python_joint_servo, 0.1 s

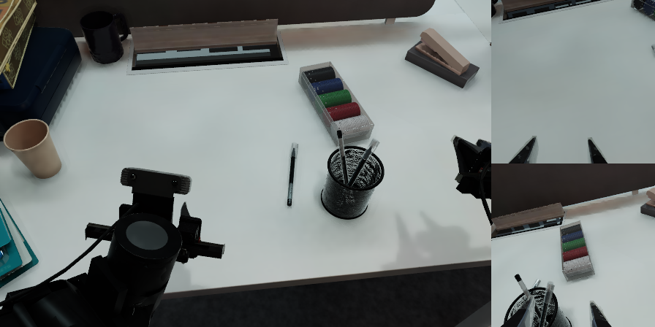R joints -8 26 26 -14 -16 11, 264 -291 220, 96 15 -25, 7 -96 -27, 37. L joints -53 66 28 9 -37 -12, 277 103 128, 89 -19 -42, -25 -96 -10, 32. Camera -31 35 605, 61 -8 -79, -12 -99 0
right.servo_j([-0.145, 0.459, 0.457, -0.246, -0.288, 0.195])
right.gripper.move(0.037)
left.servo_j([-0.934, 1.152, 0.481, 0.162, -0.652, -0.217])
left.gripper.move(0.032)

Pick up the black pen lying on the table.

right.servo_j([-0.154, 0.499, 0.514, -0.280, -0.341, 0.222])
right.gripper.move(0.036)
left.servo_j([-0.958, 1.250, 0.558, 0.162, -0.636, -0.250])
